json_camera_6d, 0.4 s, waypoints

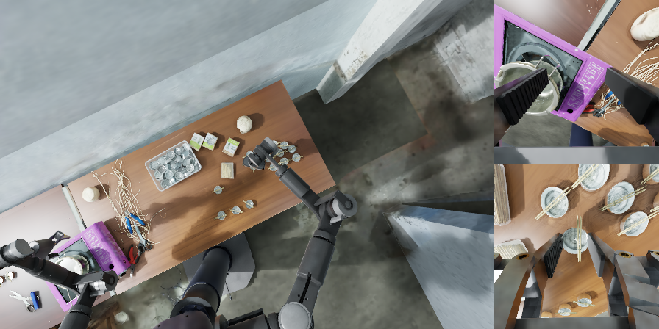R 31 5 1389, 1 7 100, 98 21 -2, 36. L -772 340 1208, -2 13 99, 48 -87 12, 74. Camera 1431, 0 -7 -100
{"right": {"position": [0.031, 0.005, 1.389], "rotation": [0.215, -0.974, 0.066, 0.977, 0.214, -0.024], "gripper": 0.036}, "left": {"position": [-0.772, 0.340, 1.208], "rotation": [-0.875, -0.482, 0.041, 0.483, -0.867, 0.122], "gripper": 0.074}}

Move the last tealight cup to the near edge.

{"right": {"position": [0.061, 0.112, 1.388], "rotation": [-0.141, -0.990, 0.025, 0.990, -0.142, -0.019], "gripper": 0.034}, "left": {"position": [-0.774, 0.340, 1.206], "rotation": [-0.876, -0.480, 0.039, 0.481, -0.868, 0.123], "gripper": 0.074}}
